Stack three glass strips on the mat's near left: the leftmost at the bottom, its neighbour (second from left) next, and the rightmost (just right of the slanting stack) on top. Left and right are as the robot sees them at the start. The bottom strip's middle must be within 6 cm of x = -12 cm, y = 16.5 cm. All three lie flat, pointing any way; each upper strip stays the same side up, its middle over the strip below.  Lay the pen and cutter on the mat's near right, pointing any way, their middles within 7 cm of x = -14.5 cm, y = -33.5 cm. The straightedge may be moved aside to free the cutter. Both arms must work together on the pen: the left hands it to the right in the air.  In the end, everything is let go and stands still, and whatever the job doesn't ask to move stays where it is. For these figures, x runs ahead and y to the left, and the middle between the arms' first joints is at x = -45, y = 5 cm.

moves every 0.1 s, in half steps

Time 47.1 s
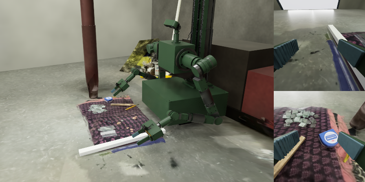C520 R441697764426561472465501594086e560687821 L495698569414539466464501593086e634689620

R503500486498498499500e492502499
R510494444491490495500e474508497 L495500502
R522490395485482488500e443516492 L495500502
R538484358482474485500e417518488 L497498503
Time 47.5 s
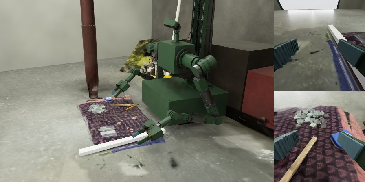C520 R445696749434564461458510590086e552688820 L495698569414539466464501593086e634689620

R558484338484466479500e397518485 L497498503
R579486339490460475500e376512484 L496500500
R596492356499458474500e363504483
R607508390512460474500e356492485
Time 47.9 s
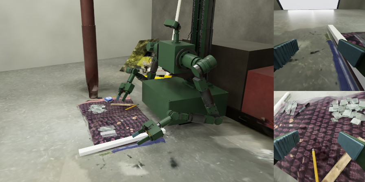C520 R463696718461573444438524575086e527690817 L495698569414539466464501593086e634689620

R606522433524462477500e356480487
R594534475533466480500e357468488
R574540515540472485500e367458491
R549542546544480491500e379452493
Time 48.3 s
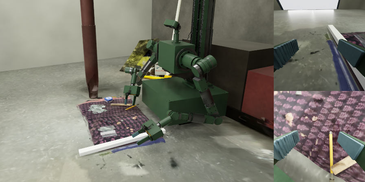C520 R482704716484590460426516566086e499684815 L494698569414539466464501593086e634689620

R526536561542488496500e397450496
R508528565539492499500e418454497
R499518555530494500500e441464497
R498508533516496502500e466478500
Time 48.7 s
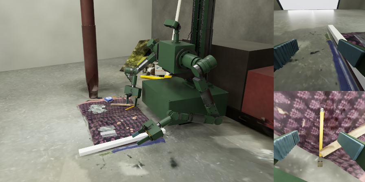C520 R483709729487598483423501564086e483675814 L494698569414539466464501593086e634689620

R500502511e487492500
hold
R503500497
R504500495
R504500495
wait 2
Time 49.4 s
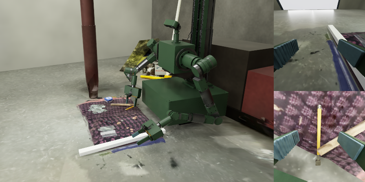C520 R483710730486598485423499564086e482674815 L494698569414539466464501593086e634689620

R500504500500500500485
R498508499500500500485
R499510497500500500479
R499512497500502500484
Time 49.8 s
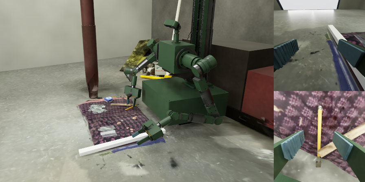C520 R483711729486598484423499564061e482675815 L494698569414539466464501593086e634689620

R496512499500502500478
R498510499500500500483
R498512499500500500485
R501516498500500500490
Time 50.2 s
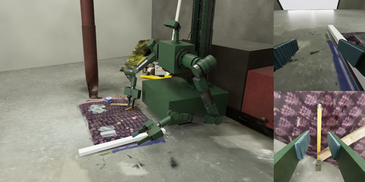C520 R482713729486598484424499564038e483675816 L494698569414539466464501593086e634689620

R500518500500500500488
R500518500500500500491
R500510500500500500470
R500502500500500500472
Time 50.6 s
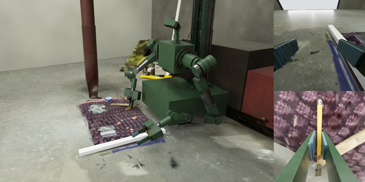C520 R483716729486598484424499564011e484675817 L494698569414539466464501593086e634689620

R500500500500500500488
R500500500500500500492
R500500500500500500492
R500500500500500500492
R507498494
R515496488
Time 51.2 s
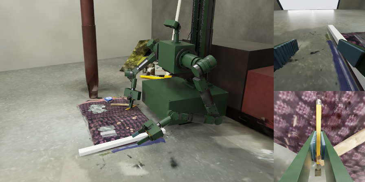C520 R483716728486598485424499565009e484676816 L494698569414539466464501593086e634689620

R510496491
R510496491
R512496492
R510496491
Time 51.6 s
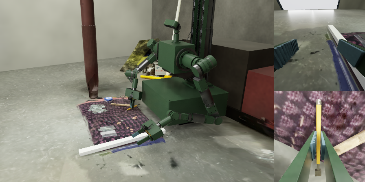C520 R485715727486598485424499564009e484676813 L494698569414539466464501593086e634689620

R507488492
R507482494
R506478496
R501476498
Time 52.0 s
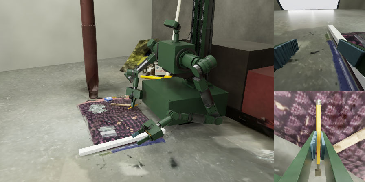C520 R487712726486598485424499564009e483677810 L494698569414539466464501593086e634689620

R500476500
R500478500
R501486498
R501496498
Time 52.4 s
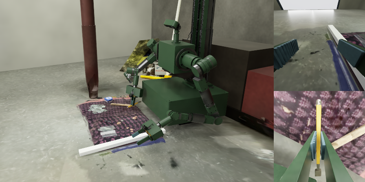C520 R487708726486598485424499564009e482676809 L494698569414539466464501593086e634689620

hold
hold
R479502516501512498492e502498518
R430510562501540496492e510492566
R380514617501570496492e521480615
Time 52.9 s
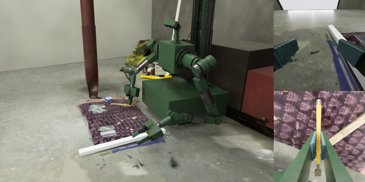C520 R477709734485598487438500579009e483674816 L494698569414539466464501593086e634689620

R358508658501586498492e530468637
R372500661501578503492e531462624
R416496616502552505492e522470583
R469496550501520503492e509486533
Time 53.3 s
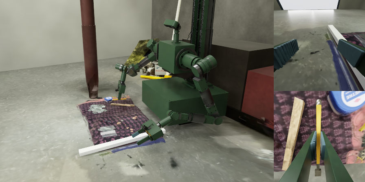C520 R455709761479598497480499598009e488669838 L494698569414539466464501593086e634689620

R494500511
hold
hold
hold
R502510501
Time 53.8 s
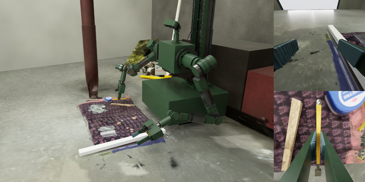C520 R455709761479598496481500598009e489668838 L494698569414539466464501593086e634689620

R502520501
R500514500
R500514500
R500518500
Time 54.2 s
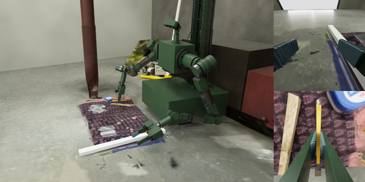C520 R455713761479598496481500598009e490669839 L494698569414539466464501593086e634689620

R502514501
R502510501
R500512500
R500508500500500500522
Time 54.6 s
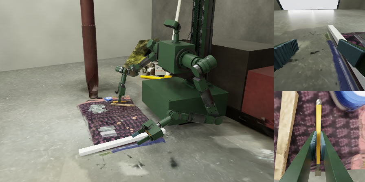C520 R455715761479598496481500598013e491669840 L494698569414539466464501593086e634689620

R500502500500500500522
R500500500500500500513
hold
hold
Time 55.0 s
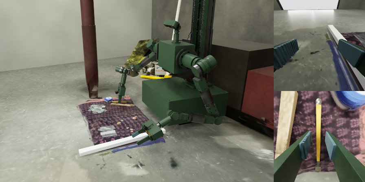C520 R455715761479598496481500598030e491669840 L494698569414539466464501593086e634689620

hold
R500490500
R500480500
R500476500
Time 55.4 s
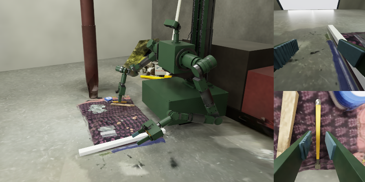C520 R456713761480598497480499598030e491669839 L494698569414539466464501593086e634689620

R498476499
R499476497
R500476500
R500486500
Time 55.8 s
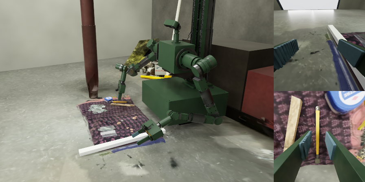C520 R455709761480598497480499598030e489668838 L494698569414539466464501593086e634689620

R500496500
hold
hold
L487502512503502499500e489504496
L450504543509510499500e460512481
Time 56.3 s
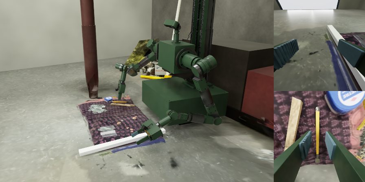C520 R455708761480598497481499598030e488668838 L492698571414539468465499594086e630690619

L403504583515520495500e419522459
L370500620516530491500e381524441
L356490651514538486500e352516428
L365482669508544479500e331502420
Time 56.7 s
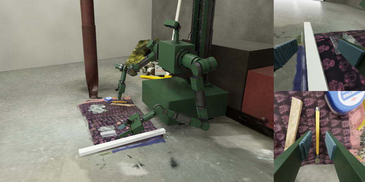C520 R455708761480598497481499598030e488668838 L465699599414550494488491599086e606693607

L387476667496546475500e322482417
L416480646483544472500e324462417
L446484612473540471500e335444422
L468490574468534471500e355434431
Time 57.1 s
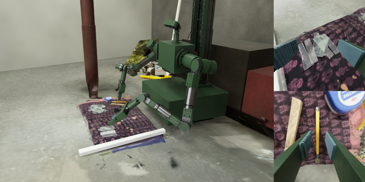C520 R455708761480598497481499598030e488668838 L450697628428569512519502598086e572685591

L482492536466524477500e380432445
L492494510470516483500e413442459
L496496499481508489500e449464477
L497496497493502497500e479484492
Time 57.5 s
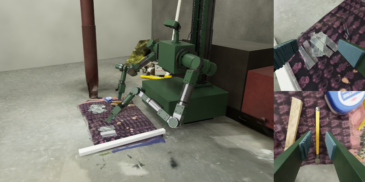C520 R455708761480598497481499598030e488668838 L449696631437578506530516594086e556675583

hold
hold
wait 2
L498508510502498494500e489496507
L492526533506496483500e462486522
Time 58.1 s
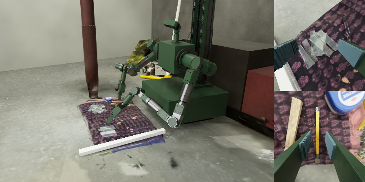C520 R455708761480598497481499598030e488668838 L449698632441580506529514595086e553674585

L488540562509492471500e433474541
L488544583509488463500e413460557
L495538594507486458500e404446569
L503524591503484458500e405438571
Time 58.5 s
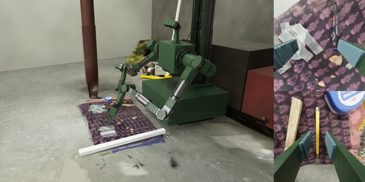C520 R455708761480598497481499598030e488668838 L448708650465593507521501598086e537666596

L507508577499484463500e417436567
L509498557498486471500e437444555
L506494534498492482500e463464535
L501496513498498493500e486484514
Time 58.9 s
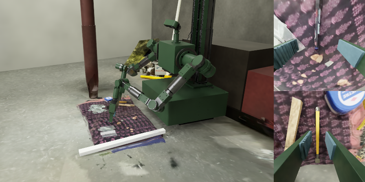C520 R455708761480598497481499598030e488668838 L450708661482598504514499599086e525656606

hold
hold
hold
hold
L499506497500502500485
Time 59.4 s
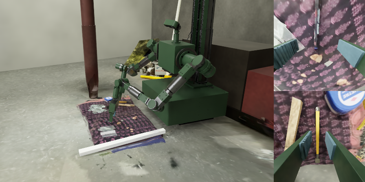C520 R455708761480598497481499598030e488668838 L450708661483598503514499599081e525656607

L499512497500504500485
L497514497500506500479e516524521
L497514497500506500483e518528526
L499516502503506499479
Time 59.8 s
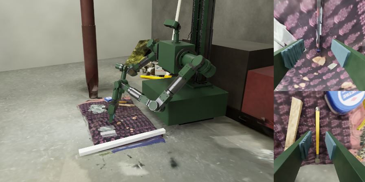C520 R455708761480598497481499598030e488668838 L449711659483598504518500598053e527659609

L496514499500506500483
L499514497500504500486e512514515
L501516498500502500491e514520520
L501518503500500500490
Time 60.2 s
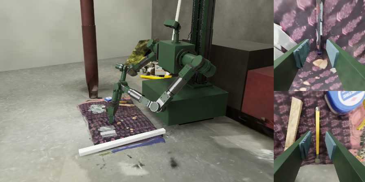C520 R455708761480598497481499598030e488668838 L448714659483598504520500598034e528661611

L499518502500500500492
L500510500500500500468
L500504500500500500470
L500500500500500500486
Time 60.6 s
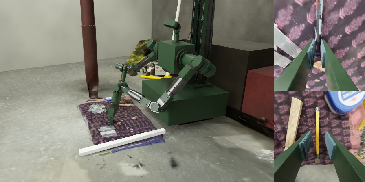C520 R455708761480598497481499598030e488668838 L449716659483598504520500598011e529662612

L500500500500500500490
L500500500500500500490
L500500500500500500490
L500490500
L500482500
L500478500e500502513
L500478500e501502513
